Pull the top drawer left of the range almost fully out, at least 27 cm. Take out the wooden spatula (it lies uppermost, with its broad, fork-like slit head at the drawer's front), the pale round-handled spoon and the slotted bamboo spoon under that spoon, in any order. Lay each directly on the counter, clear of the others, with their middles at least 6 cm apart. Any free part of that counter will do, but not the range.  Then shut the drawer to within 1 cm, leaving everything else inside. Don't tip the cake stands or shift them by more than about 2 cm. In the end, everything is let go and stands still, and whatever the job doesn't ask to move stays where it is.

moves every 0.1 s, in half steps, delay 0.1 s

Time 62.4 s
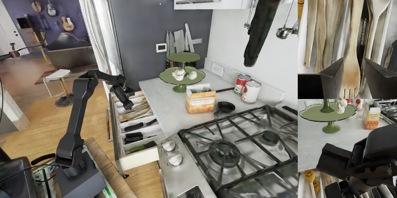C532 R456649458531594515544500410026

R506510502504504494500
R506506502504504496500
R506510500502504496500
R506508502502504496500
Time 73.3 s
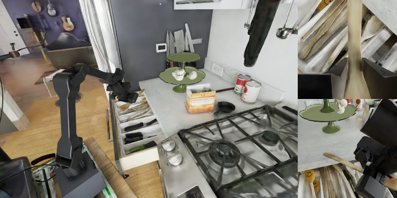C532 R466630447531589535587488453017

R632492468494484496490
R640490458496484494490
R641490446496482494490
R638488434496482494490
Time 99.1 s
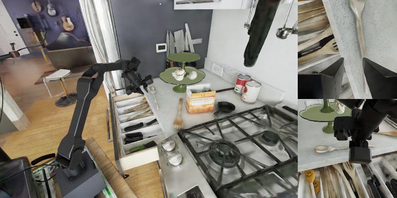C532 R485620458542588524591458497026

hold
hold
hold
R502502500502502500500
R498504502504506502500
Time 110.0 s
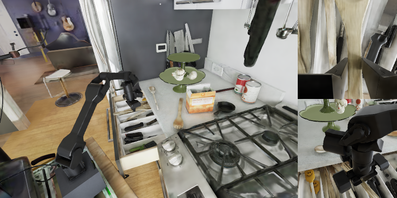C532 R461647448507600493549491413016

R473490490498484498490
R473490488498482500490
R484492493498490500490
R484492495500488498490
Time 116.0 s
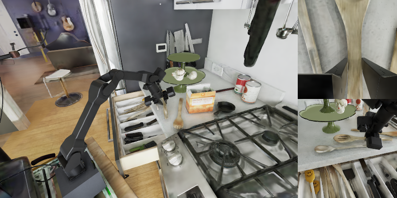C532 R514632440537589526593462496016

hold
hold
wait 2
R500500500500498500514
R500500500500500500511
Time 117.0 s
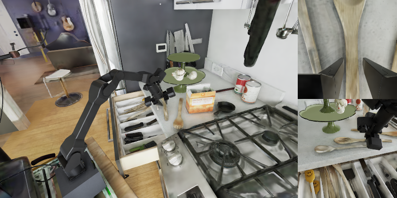C532 R514633440537589526593463497026

hold
R498486500
R498474500
R498470498
R498474498
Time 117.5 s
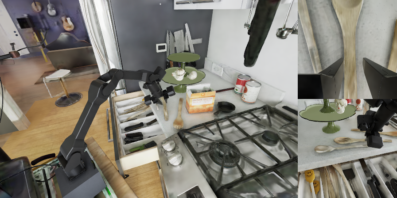C532 R514629440537589526593463497026

R496474498
R496472498
R496480498
R498492498
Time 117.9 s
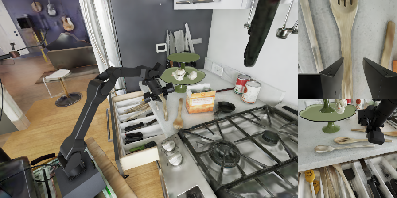C532 R513624439537589526593463497026

hold
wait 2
R494502500
R476502505498498502500
R451502511
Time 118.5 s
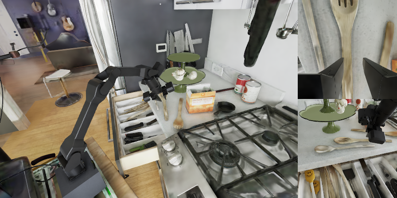C532 R511624440536589526593463498026

R427502514498494502500
R401508514496494504500
R386506507494492504500
R370510498494492506500
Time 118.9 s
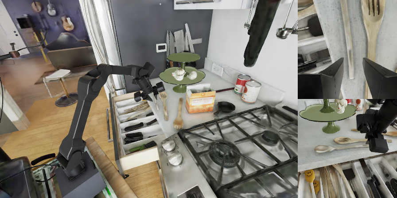C532 R493625442533591525594465503026

R359514488492492504500
R354518475492492504500
R353522461492490502500
R361524446492490502500
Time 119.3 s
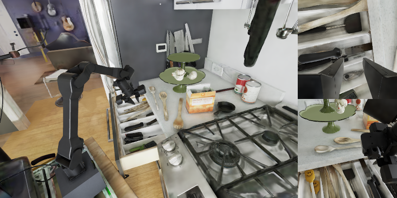C532 R464627437529593523594468511026

R368526432492490500500
R379528421492490500500
R393532414492490498500
R409534413494490498500
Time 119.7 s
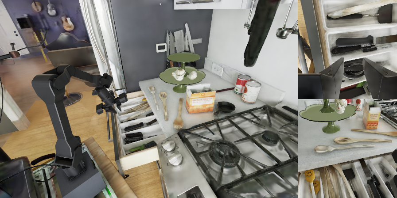C532 R439632422528594520593469519026

R423534412494490498500
R439532417494492496500
R454528427496494496500
R468524438498496498500
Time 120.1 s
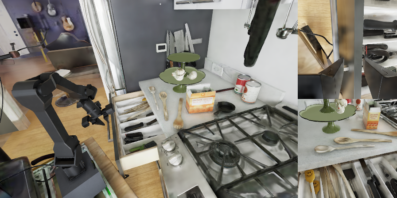C532 R426638405529594518591467526026

R479518453498496498500
R488510473
R495504490
hold
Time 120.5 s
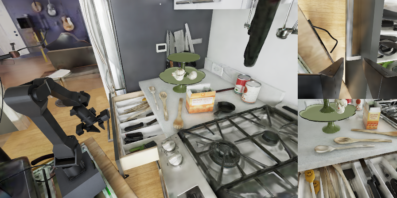C532 R423641399529594518590467528026

hold
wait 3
R504510502
R506522504
R508530504
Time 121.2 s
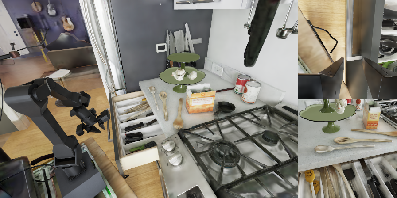C532 R424642399529594518590467527026

R506530504
R506526504
R506524504
R506528502
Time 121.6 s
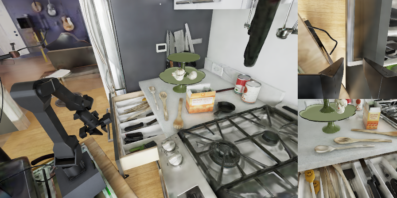C532 R425648400529594518590467527026

R506530502
R506530504
R506526502
R508526504
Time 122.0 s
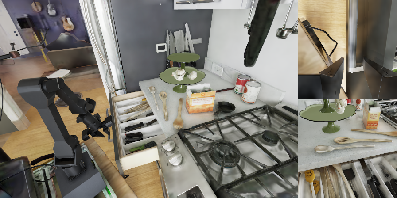C532 R427653401529594518590467527026

R508528506
R508528506
R508528504
R510528503
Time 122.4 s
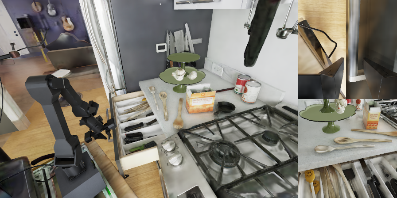C532 R428659402529594518590467527026

R506518504
R514506505
R522500507500500496500
R529498508502500494500
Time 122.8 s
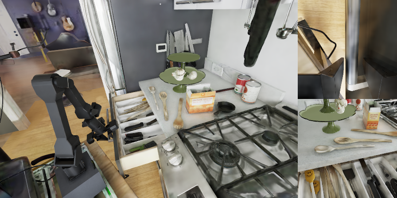C532 R431661402529594518590467527026

R531498510502500494500
R533498510502500494500
R533496510502500494500
R531498510502500494500
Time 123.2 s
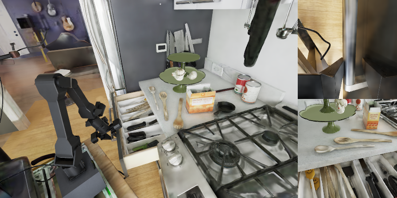C532 R437661404533593519589463527026

R531498510502500494500
R521498509
R521496509502500496500
R527498508502500494500
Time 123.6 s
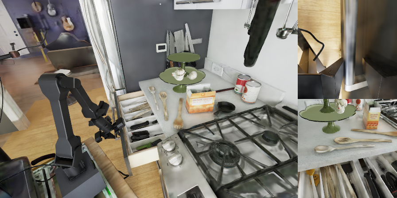C532 R441661405535592519588460527026

R531498510504500494500
R533496512504500494500
R531496512
R531496512502500494500
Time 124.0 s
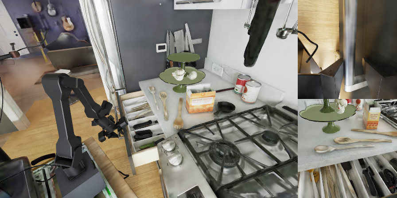C532 R446661407538590521587457526026

R533496512502500494500
R533496512502500494500
R521496509
R520498507502500496500
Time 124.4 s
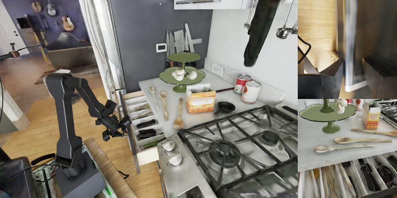C532 R452660409541589521585454526026

R527498508502500494500
R531496512504500494500
R533496510502500494500
R533496510502500494500
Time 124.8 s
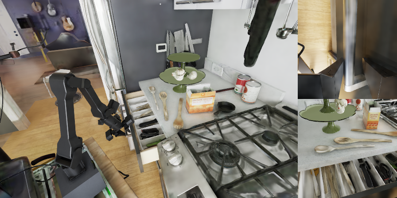C532 R457660410544587522584452526026

R533496512502500494500
R533496512504500494500
R531496512504500494500
R523496509
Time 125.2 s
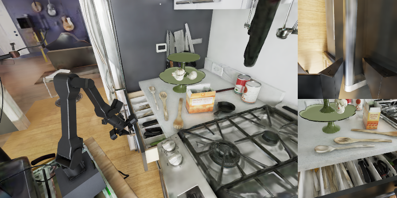C532 R463660412547585524582448525026

R523496509502500496500
R527496508502500494500
R531496512502500494500
R533496512502502494500
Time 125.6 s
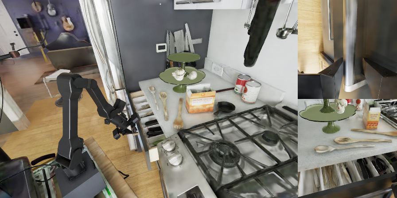C532 R467660413549584524580446525027

R533496510502502494500
R531494510502500494500
R533494510504500494500
R533496510504500494500
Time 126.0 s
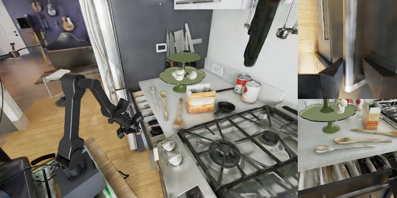C532 R472660415552582525579443524027

R523496509
R523494509502500496500
R527496508502500494500
R533496512502500494500
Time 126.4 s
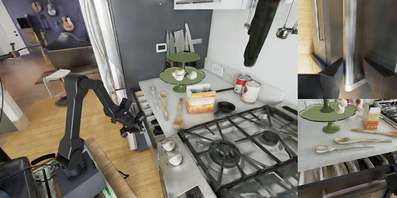C532 R477659416554580526577441524027

R533496510502500494500
R533494512502500494500
R533494510502500494500
R533494512504500494500
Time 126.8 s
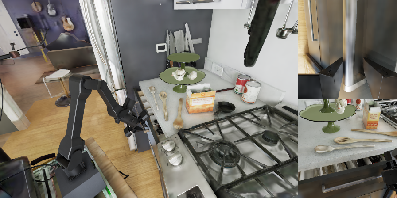C532 R483659418557578526575438524027

R531494512504500494500
R523494509
R521494509502500496500
R523494509
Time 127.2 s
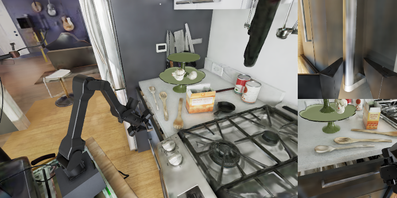C532 R487659419559576527573436523027

R525494509502500496500
R525494509504500494500
R520496507
R519494509
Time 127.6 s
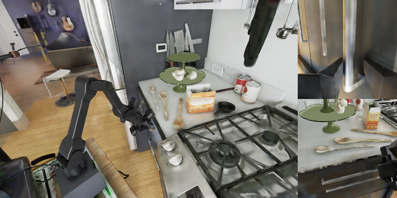C532 R491659420561575528571434522027

R518494507502500496500
R516494507
R514494505
R514494505502502496500
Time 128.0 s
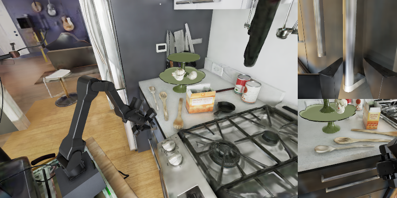C532 R494659421561574528571433522027

R512496505
R514494505
R512494507
R512494507502500496500
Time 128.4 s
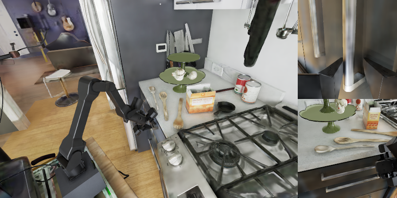C532 R495659422562573528570432522027

R514494505
R512496505
R512494507
R512494505502500496500
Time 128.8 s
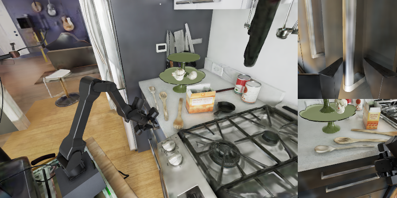C532 R497659422563572528569431521027

R512494507
R510494505
R506494506
R504494504
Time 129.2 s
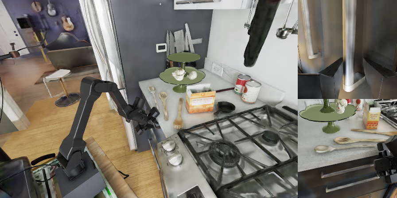C532 R498659422564572528569430521027

R504496504
R504496504
R504494502
R500496502
hold
R490492499
R482486493
R477486489
R477490487
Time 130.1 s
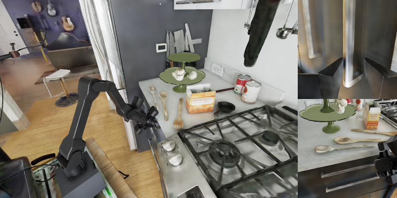C532 R496656422565571529568429521028

R479494489
R481490491
R479486489
R479484489
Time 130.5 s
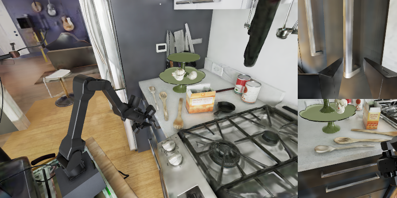C532 R493652421565570529567429520028

R479484489
R479484489
R479484487
R479486487
